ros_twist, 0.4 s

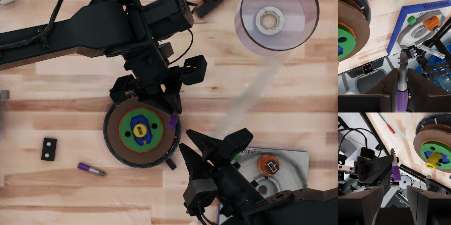R -47 -31 216, 65 61 -45, -72 32 -61, 30. L 10 -6 172, -69 -44 -57, 18 -87 46, 10. Camera 4 6 856, 0 0 -100, 1 -100 0

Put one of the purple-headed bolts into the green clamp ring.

right_twist: {linear: {x: 0.000, y: 0.001, z: -0.001}, angular: {x: 0.00, y: -0.01, z: 0.00}}
right_gripper: {position: 0.030}
left_twist: {linear: {x: -0.017, y: 0.002, z: 0.009}, angular: {x: 0.10, y: 0.20, z: 0.05}}
left_gripper: {position: 0.000}
